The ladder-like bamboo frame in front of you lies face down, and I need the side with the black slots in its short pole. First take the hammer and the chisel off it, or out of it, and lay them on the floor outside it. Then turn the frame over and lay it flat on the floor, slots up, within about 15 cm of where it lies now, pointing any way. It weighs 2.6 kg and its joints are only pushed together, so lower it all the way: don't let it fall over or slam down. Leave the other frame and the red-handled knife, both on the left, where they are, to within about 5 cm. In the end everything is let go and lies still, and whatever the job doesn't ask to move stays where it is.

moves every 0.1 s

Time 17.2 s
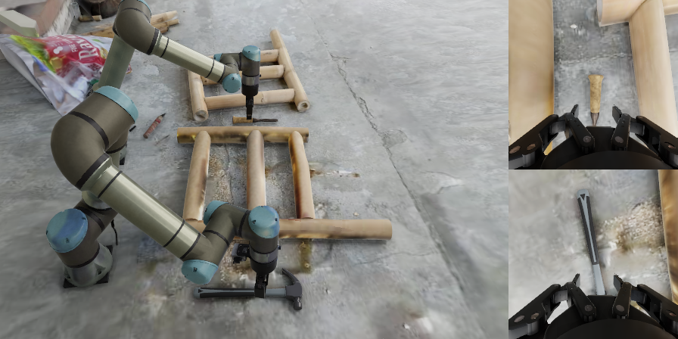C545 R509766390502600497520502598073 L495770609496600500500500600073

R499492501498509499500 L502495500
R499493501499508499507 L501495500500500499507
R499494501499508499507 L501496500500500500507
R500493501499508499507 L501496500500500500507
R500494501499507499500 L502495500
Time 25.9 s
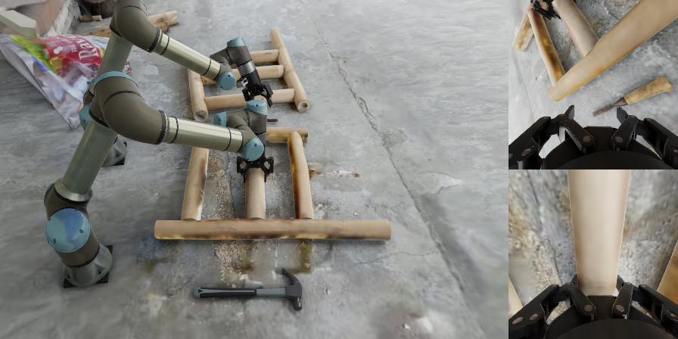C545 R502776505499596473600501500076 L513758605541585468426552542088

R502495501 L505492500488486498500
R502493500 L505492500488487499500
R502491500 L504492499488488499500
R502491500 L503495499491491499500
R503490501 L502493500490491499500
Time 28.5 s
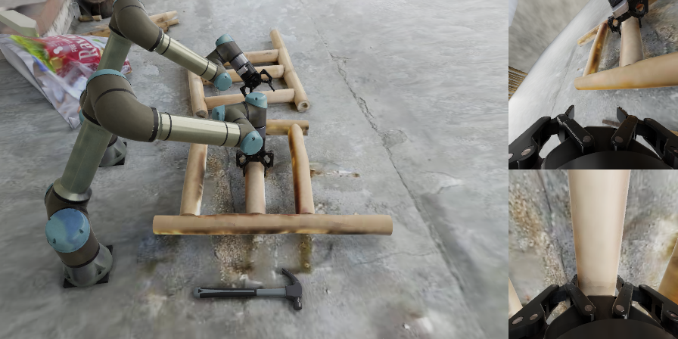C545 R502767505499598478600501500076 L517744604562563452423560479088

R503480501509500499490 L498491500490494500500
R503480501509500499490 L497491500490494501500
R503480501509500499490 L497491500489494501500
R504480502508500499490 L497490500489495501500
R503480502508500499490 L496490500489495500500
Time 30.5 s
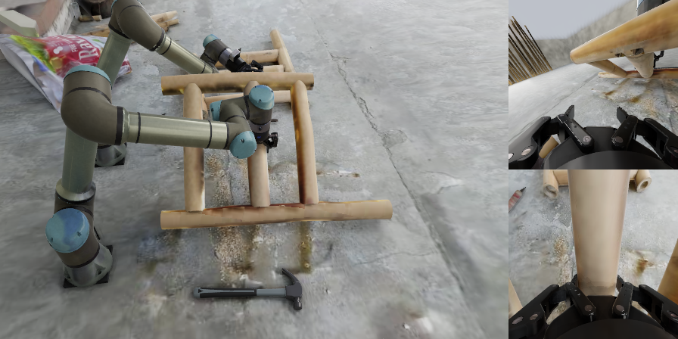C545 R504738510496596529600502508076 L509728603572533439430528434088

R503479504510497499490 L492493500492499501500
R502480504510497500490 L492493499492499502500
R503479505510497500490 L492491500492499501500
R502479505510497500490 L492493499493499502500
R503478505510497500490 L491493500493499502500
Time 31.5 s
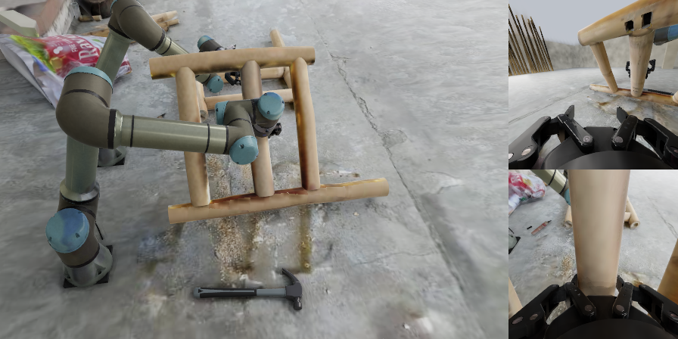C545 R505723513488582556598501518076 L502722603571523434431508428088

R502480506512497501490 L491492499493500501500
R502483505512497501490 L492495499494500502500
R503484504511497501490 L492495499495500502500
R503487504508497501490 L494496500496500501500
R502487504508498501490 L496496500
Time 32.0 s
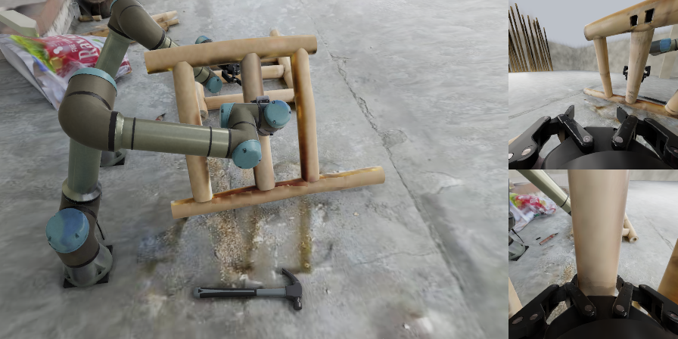C545 R505717515483573567597501523076 L499720602571519432431500428088

R502488504508498501490 L498498500
R502487504510498502490
R502489503508498501490
R502490502507499501490
R502491503508499501490
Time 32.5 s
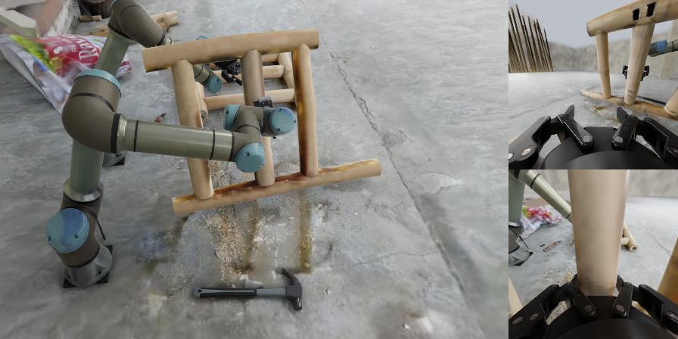C545 R505714516479564574596501526076 L498720602571518432431500428088

R502491503510498502490
R502490504511498502490
R502492502508499501490
R502493503511499503490
R502494503515499504490
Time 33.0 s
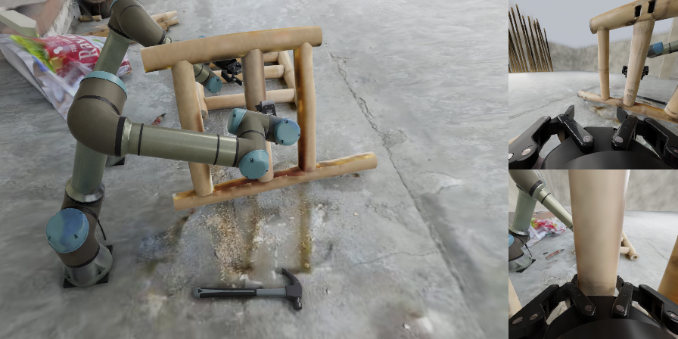C545 R505712517476554580596501529076 L498720602571518432431500428088

R502495503516499504490
R502494502513500503490
R502495501510500502490
R502495501509501502490
R503497500506501500490
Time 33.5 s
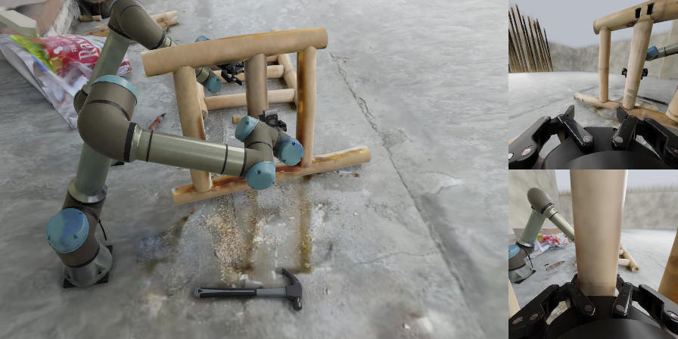C545 R504711518472536589595501530076 L498720602571518432431500428088

R503499500
R502501500
R502501500
R501501500
R502501500
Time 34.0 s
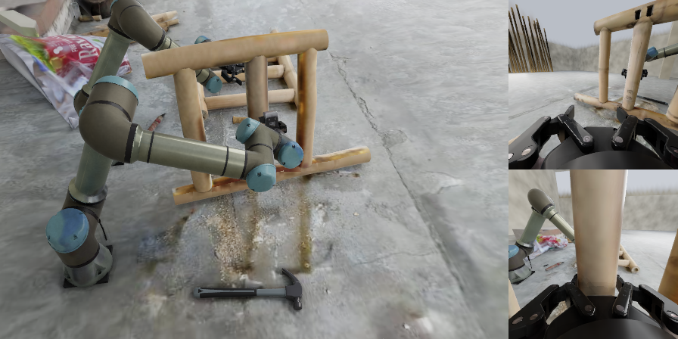C545 R505712518472534590595500530076 L498720602571518432431500428088

R502501500
R502501500
hold
R501500500
R502500500
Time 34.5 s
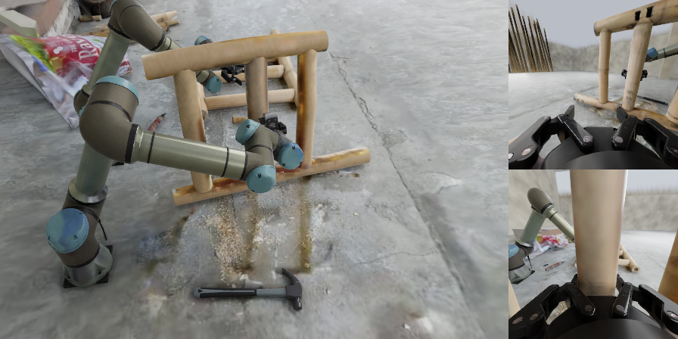C545 R505713518472534590595500530076 L498720602571518432431500428088

R502501500
R502501500
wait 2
R502499500
R502499500
R502498500
R502498500
R502498500
R502498500
R502498500
R502498500
R502498500
R502498500
R502498500
R502498500
R502498500 L506500483499503500500
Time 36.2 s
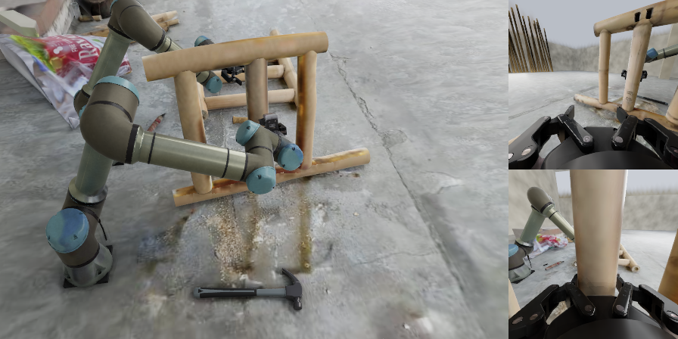C545 R505714518472534590595500530076 L498720602571518432430500428088

R502498500 L517501440499512500500
R502498500 L527502382498522499500
R502498500 L525505338497530498500
R502498500 L513504385497521499500
R502498500 L502505386498521499500
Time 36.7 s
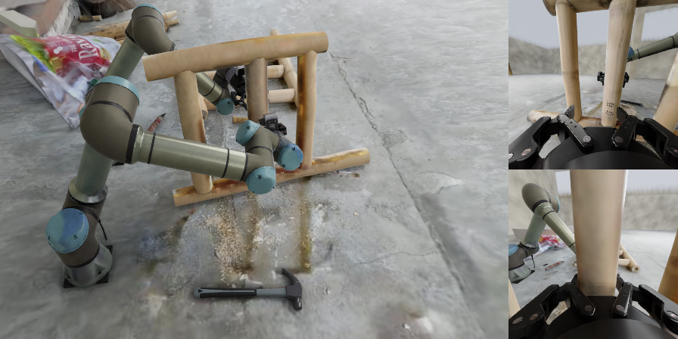C545 R505714518472534590595500530076 L507720553546514413412500453088

R502498500 L493504394498519500500
R502498500 L490504389498520499500
R502498500 L493503448499509500500
R502498500 L498503487
R502498500 L501502499
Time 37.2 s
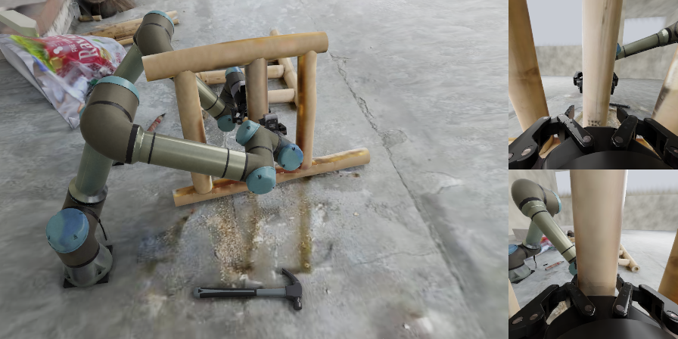C545 R505714518472534590595500530076 L504721524530513405405501470088

R502498500
R502498500
R502498500
R502498500
R502498500
R502498500
R502498500
R502498500
R502498500
R502498500
R502498500
R502498500 L501502495
R502499500 L502504489
L502505485
R502500500 L502505484
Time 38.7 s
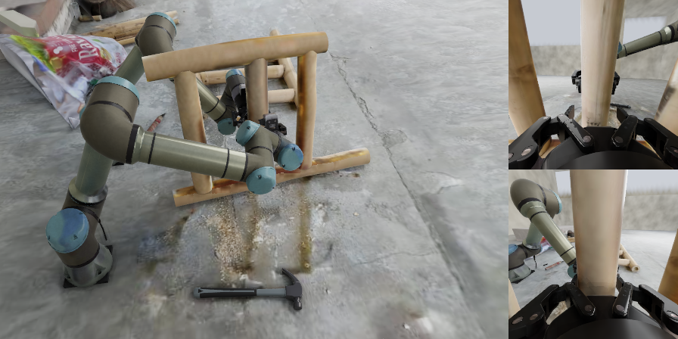C545 R505714518472534590595500530076 L505722520530513405405501470088

L501503490
L503502490
L504501489
R501499500 L505502484
L504502484
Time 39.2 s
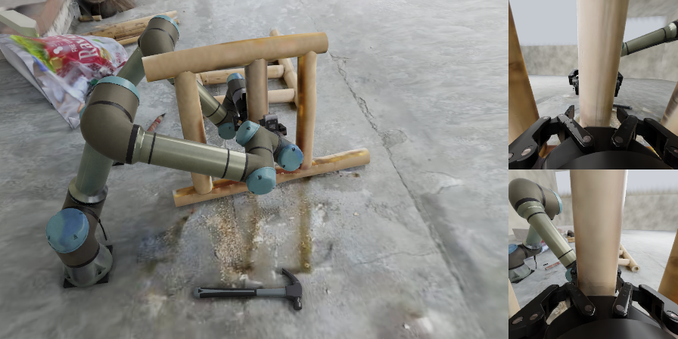C545 R505714518472534590595500530076 L506723514530513405405501470088

L504502485
R502498500 L505502485
R502499500 L505502485
R502499500 L505502484
R502499500 L503501488
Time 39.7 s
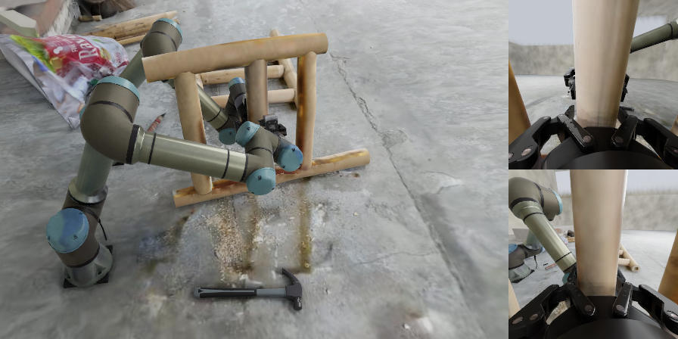C545 R505715518472534590595500530076 L509724507530513405405500470088

R502499500 L503501492
R502499500 L501501496
R502499500 L501501496
R502499500 L500500497
L501500497
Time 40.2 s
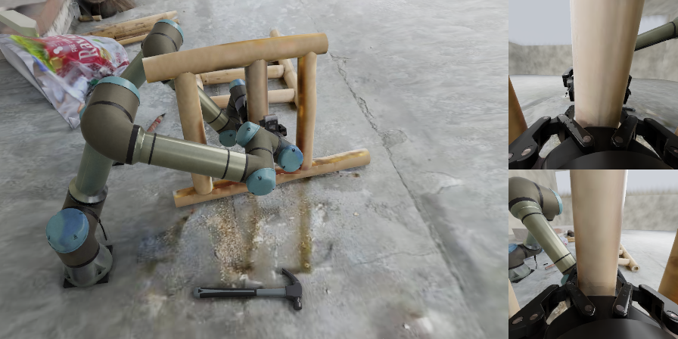C545 R505715518472534590595500530076 L509725506530513405405501470088

R501498501 L500500496
R501498501 L500500496
R500498501 L500500497
R500499502 L499499497
R500499502500500500514 L499499498
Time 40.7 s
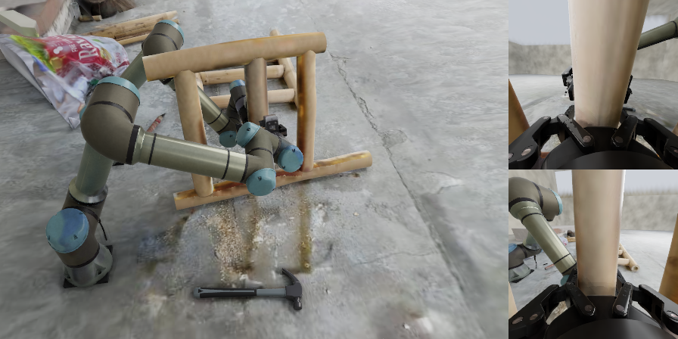C545 R505715518472534590596500530076 L510725505530513406405500470088

R500498501 L499499498
R500498501500500500512 L499498498
R500499500500500500509 L499498499
R501499498
R501499497
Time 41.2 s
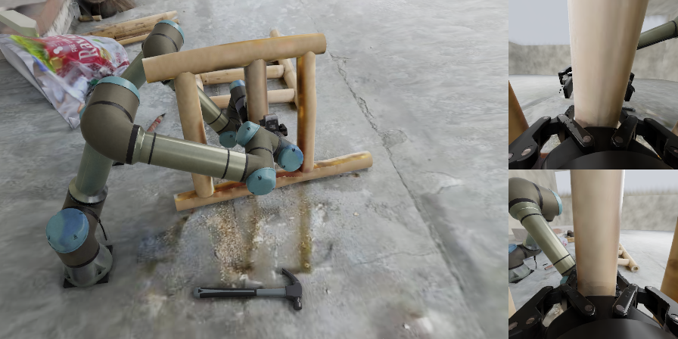C545 R505714518472534590596500530088 L510725504530513405405500470088

R503497492
R504496487
R505494484 L500494501
R505495484 L500488502
R505495484 L499484503
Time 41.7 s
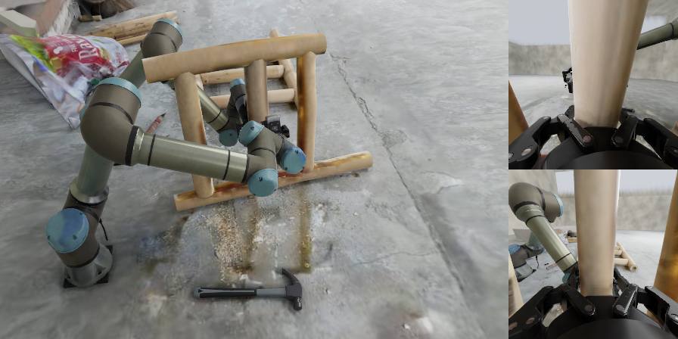C545 R507712513472534590596500530088 L509723505530513405405500470088

R500500500 L500500500
R500500500 L500500500
R499501502 L501514498
R501498495 L501514499
L501517497
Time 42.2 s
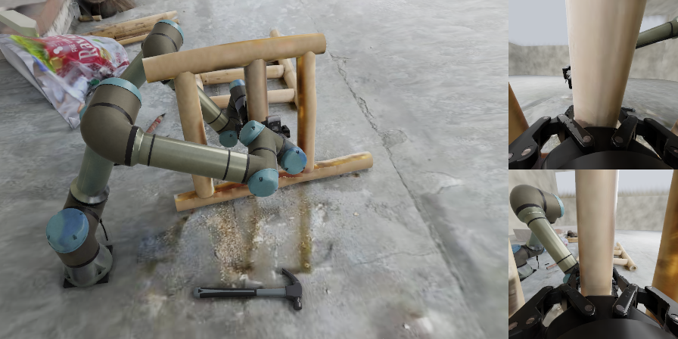C545 R507711512472534590596500530088 L509725504530512405405501470088

L501507500
L501503500
L501503500
L500503500
L500503500
L500502500
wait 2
R502498495
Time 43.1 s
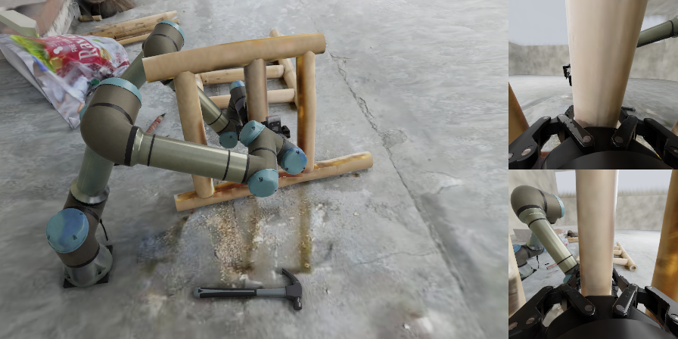C545 R507711512472534590596500530088 L509726504530513405405501470088

R503496490
R503497491
R503498492
R503498492
R504497491
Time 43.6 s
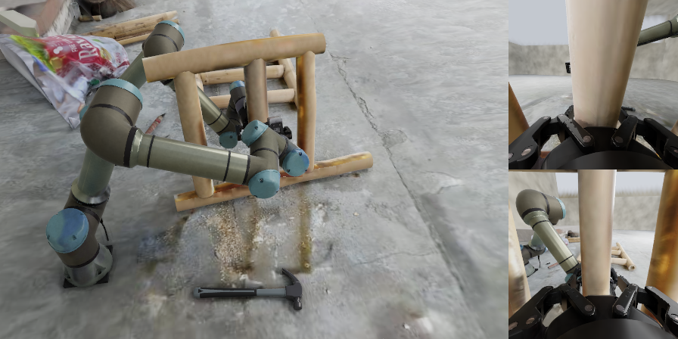C545 R508709508472534590596500530088 L509726504530513405405501470088

R503499492 L500498500
R503499492 L500497500
R503499491 L500495500499500500500
R503499494 L500494500
R502501497 L500492500
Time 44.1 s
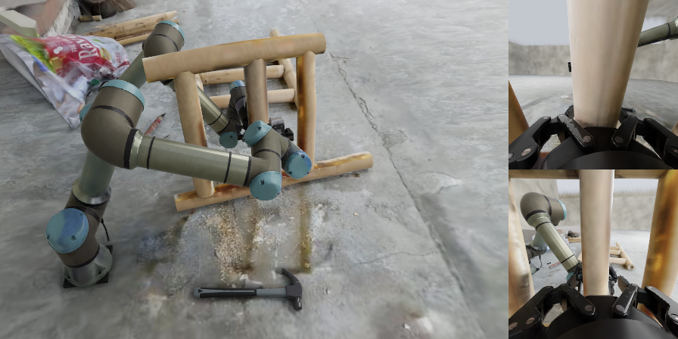C545 R509708504472534590596500530088 L509725504530512405405500470088

L500492500499500499500
R500502500 L500492500
L500491500
L500492500499500499500
L500491500
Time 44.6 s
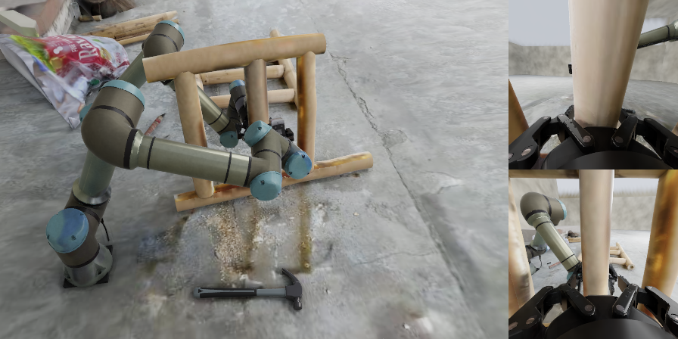C545 R509708504472534590596500530088 L509723504530511405405499470088

L500490500498500499500
L500492500
L500491500
L500495501
L500494501
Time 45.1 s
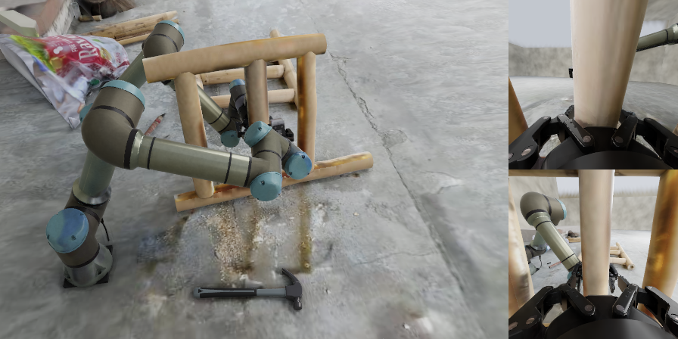C545 R509708504472534590596500530088 L510722504530510405405499470088

L500493501499500499500
L500492500
L500492500
L500495500
L500495500
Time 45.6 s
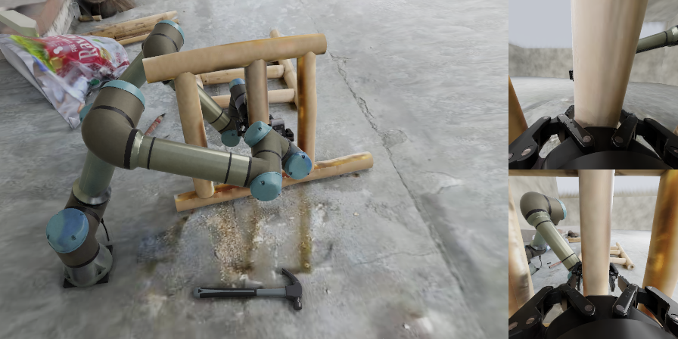C545 R509708504472534590596500530088 L510720504530509405405499470088

L500494500499500499500
L500493500
L500493500
L500496500
L500495500499500499500
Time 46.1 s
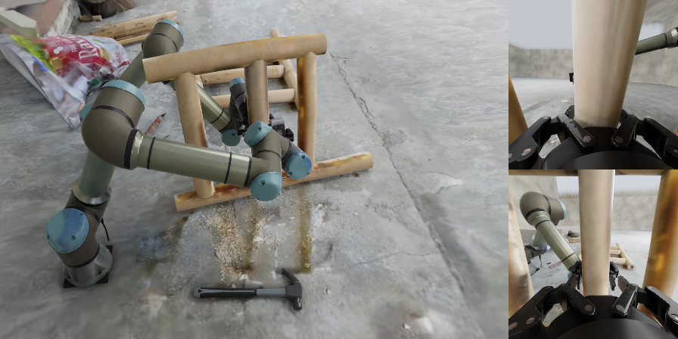C545 R509708504472534590596500530088 L510719504530508405405499470088

L500495501
L500496501
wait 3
L500498500
L500495501
L499493501
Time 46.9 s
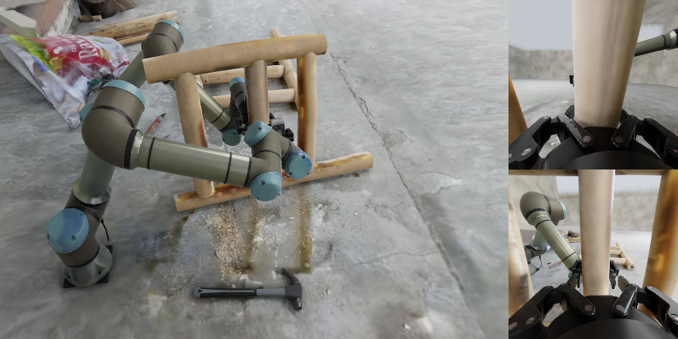C545 R509708504472534590596500530088 L510717505530507405405499470088

L499490501
L498490501
L499490501
L499493501
L499495500
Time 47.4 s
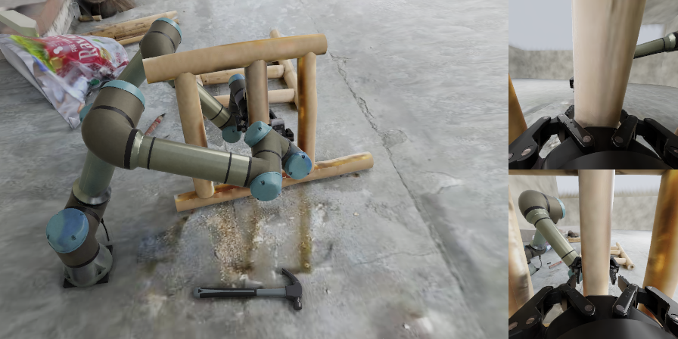C545 R509708504472534590596500530088 L509714505530507405405499470088

L499497500
L499497500
hold
hold
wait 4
L500500500500500500495
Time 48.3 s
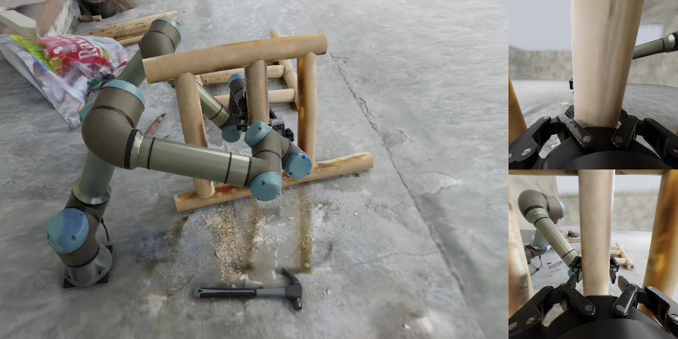C545 R509708504472534590596500530088 L509714505530507405405500470088

L500500500500500500495
hold
hold
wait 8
L500500500500500500495
L500500500500500500495
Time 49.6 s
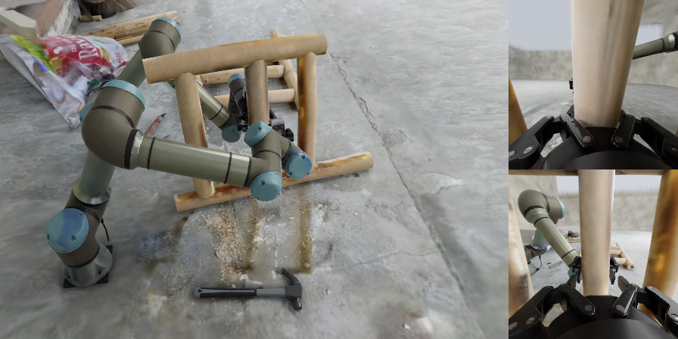C545 R509708504472534590596500530088 L509714505530507405405500470083

L500501500500500500492
hold
L500500500500500500493
L499500499500500500495
L499501499500500500489
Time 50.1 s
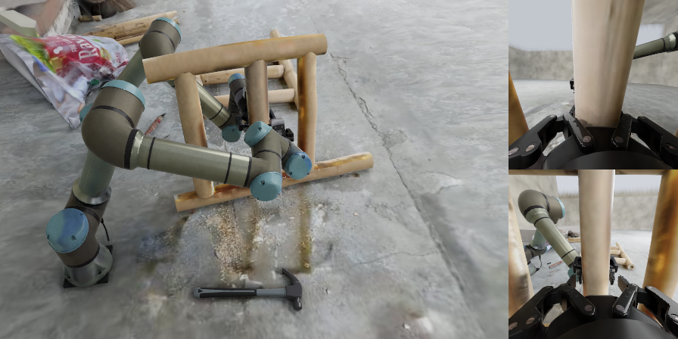C545 R509708504472534590596500530088 L509714505531507405405500469076

L499501499500500500489
L499500499500501500460
L499500499500501500460
L499500499500501500460
hold
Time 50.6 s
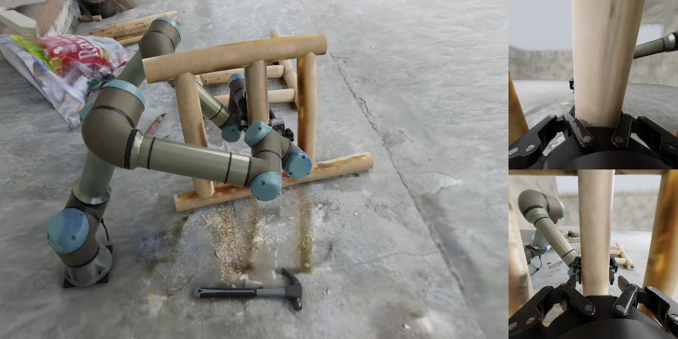C545 R509708504472534590596500530088 L509714505531507405405500469076

L500497499
L500495499
L500492499
L500490500
L500485501
L500482501
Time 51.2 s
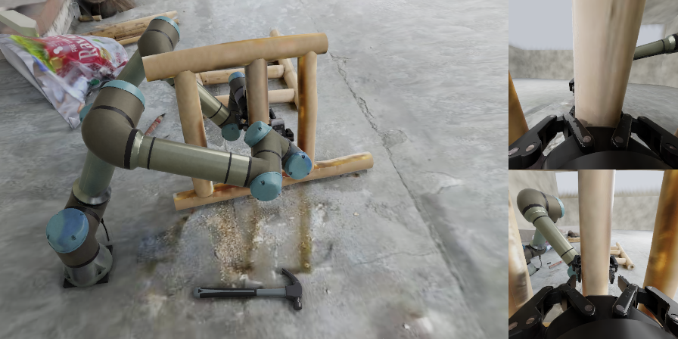C545 R509708504472534590596500530088 L509711505530507405405499470076

L500484501
L500490501
L500495501
L500495501
L500495501
L500495501
L500496501
L500496501
L500496501
L500496501
L500496501
L500496501
L500496501
R506500490500502500500 L500496501
R522500462500507500500 L500496501
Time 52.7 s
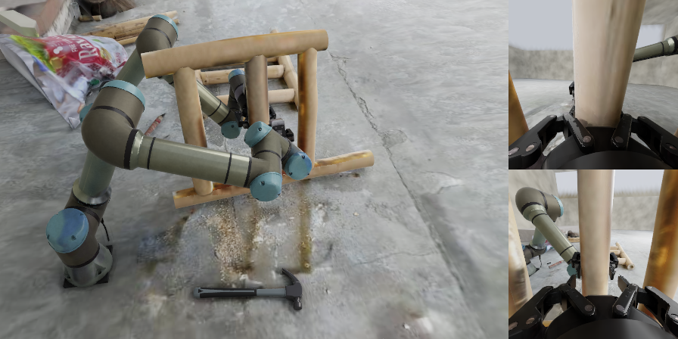C545 R510708502473534590596500528088 L509709505530507405405499470076

R542500421500515500500 L500496501
R555500381500522500500 L500496501
R554499353500527500500 L500496501
R533499398500518500500 L500496501
R525499392500519500500 L500496501
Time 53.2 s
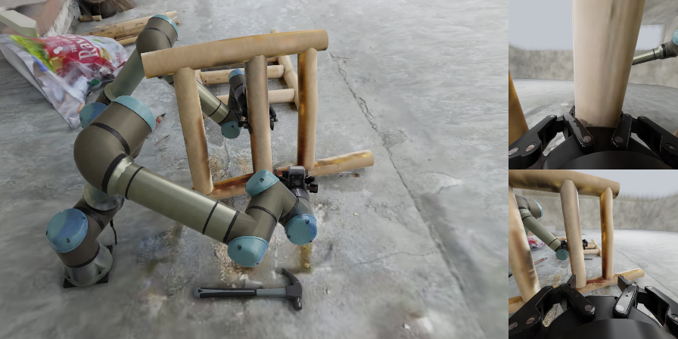C545 R530709455502534594600500498088 L509709505530507405405499470076

R518498383500520499500 L500496501
R515499394500518499500 L500496501
R505499410500515499500 L500496501
R500499421500513500500 L500496501
R499499419500514500500 L500496501
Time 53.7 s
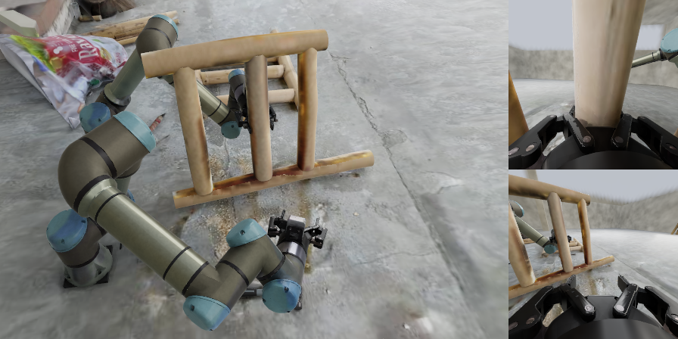C545 R535709410526534590596500472088 L509709505530507405405499470076

R499499464500506500500 L500496501
R500499490 L500496501
R500498499 L500496501
L500496501
L500496501
L500496501
L500496501
L500496501
L500496501
L500496501
L500496501
L500496501
L501496501
L500496501
L500494501502500500490
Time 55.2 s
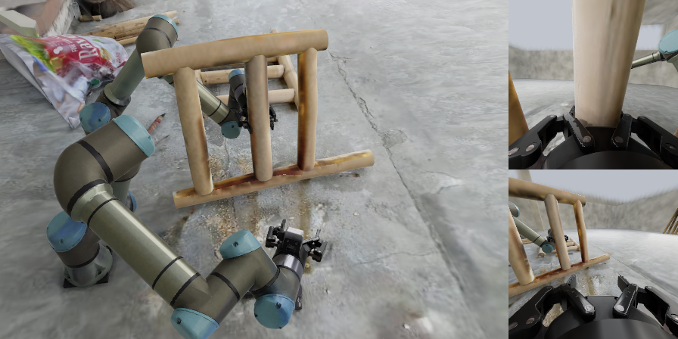C545 R534709404529534589595500469088 L509709505530507405405499470076

L500492501505500501490
L500490501508500502490
L500490501509500502490
L499491501512501503490
L499491501515502503490
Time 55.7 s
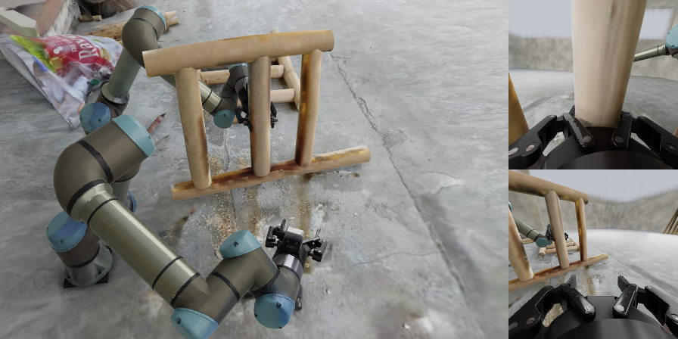C545 R534708404529534589595500469088 L509707505529520406405498470076

L498494501517503503490
L500500500500500500490
L500500500500500500490
L503491499
L506483497
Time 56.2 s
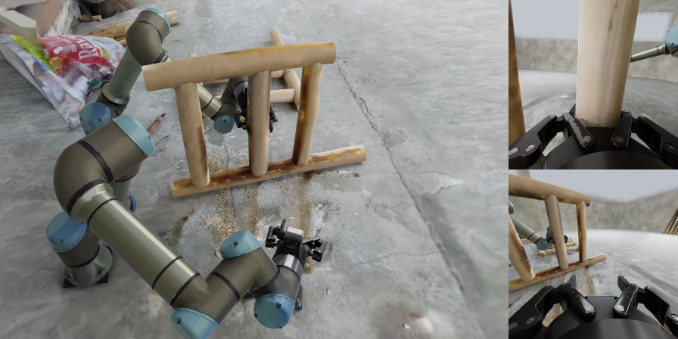C545 R534708404529534589595500469088 L508712505529518406405497470076

L510479495
L507480495
L512471493
L515466492
L517460490
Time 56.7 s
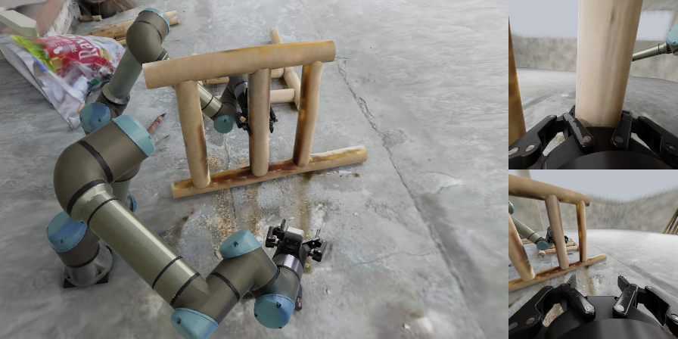C545 R534708404529534589595500469088 L509711504529519406405497470076

L518459487
L515466491
L523448485
L520450487
L505485496
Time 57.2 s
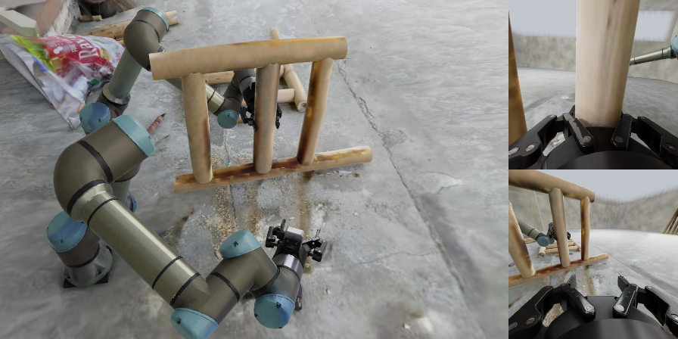C545 R534708404529534589595500469088 L513706501529520406405495470076

L507473495
L510464494499500497490
L507466494499500496490
L499492500
L502471497499500496490
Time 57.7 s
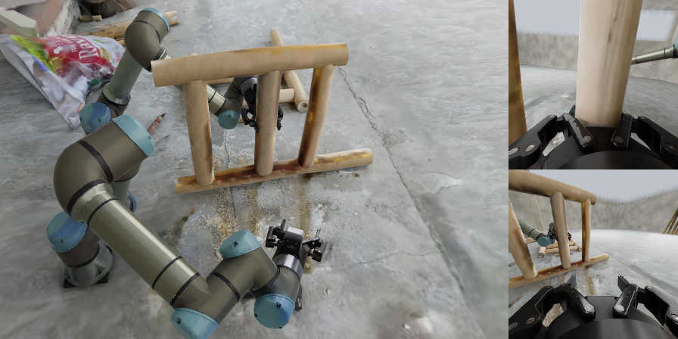C545 R534708404529534589595500469088 L514707501529521407405494469077

L502468497499500496490
L504464497499500495490
L506457498498500495490
L506456497498501496490
L505456496498501496490
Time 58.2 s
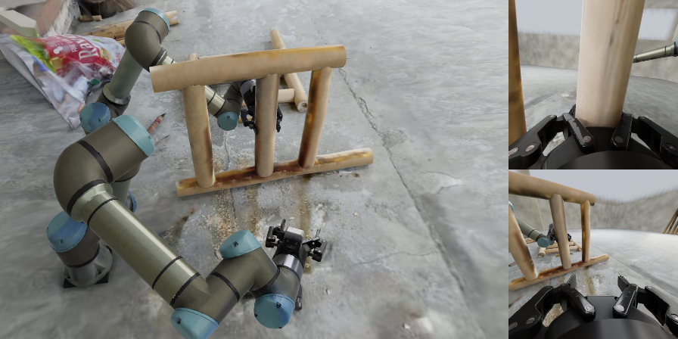C545 R534708404529534589595500469088 L515706501529521407405495469076

L504460497498501496490
L502473498
L502467498498500497490
L505465498498500496490
L507467499499500497490
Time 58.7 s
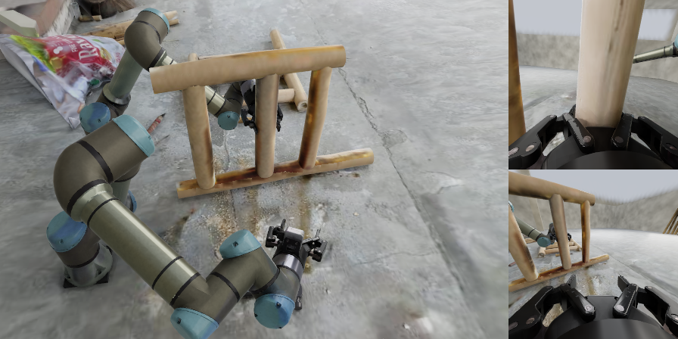C545 R534708404529534589595500469088 L514708500529521407405495470077

L503464499498500497490
L507456498498500496490
L506459498498500497490
L510450497497500498490
L504457497497501498490
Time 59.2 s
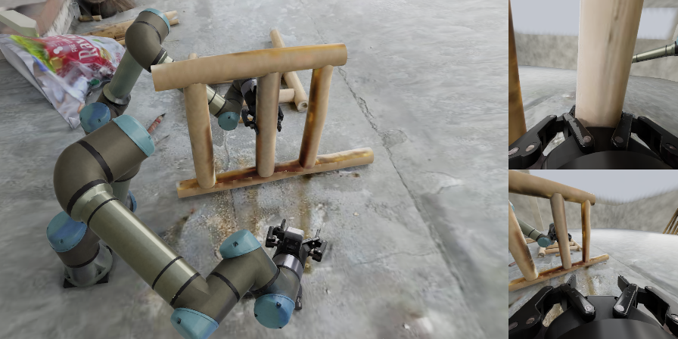C545 R534708404529534589595500469088 L515704500529520407405496469076

L500462499498501497490
L499495502
L500498501
L500495501
L500495501
L500495501
L500495501
L499495501
L499496501499499499490
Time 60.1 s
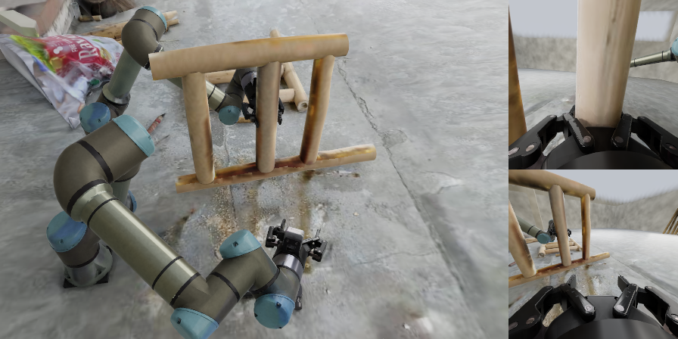C545 R534708404529534589595500469088 L515700500529520406405496470076

L498496502498499498490
L499497503497499498490
L498500503497499498490
L498501503497499499490
L497500503497499498490
